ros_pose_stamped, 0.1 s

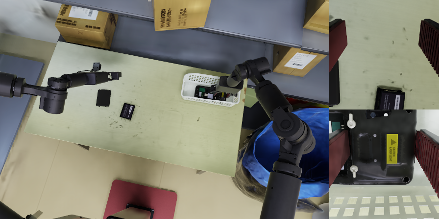R 652 -312 30, 14 1 -99, 2 -100 -1, 55. L 581 183 182, 51 -18 -84, 8 -96 26, 61. Camera 149 -137 1238, 29 6 -95, 21 -98 0
right_pose: {position: {x: 0.6519, y: -0.3123, z: 0.0301}, orientation: {x: -0.997, y: -0.011, z: -0.070, w: 0.004}}
right_gripper: {position: 0.0554}
left_pose: {position: {x: 0.5813, y: 0.1832, z: 0.1817}, orientation: {x: 0.955, y: 0.076, z: 0.260, w: 0.117}}
left_gripper: {position: 0.0610}

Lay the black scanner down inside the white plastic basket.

right_pose: {position: {x: 0.6510, y: -0.3124, z: 0.0289}, orientation: {x: -0.997, y: -0.011, z: -0.071, w: 0.004}}
right_gripper: {position: 0.0706}
left_pose: {position: {x: 0.5813, y: 0.1833, z: 0.1817}, orientation: {x: 0.956, y: 0.077, z: 0.260, w: 0.117}}
left_gripper: {position: 0.0624}
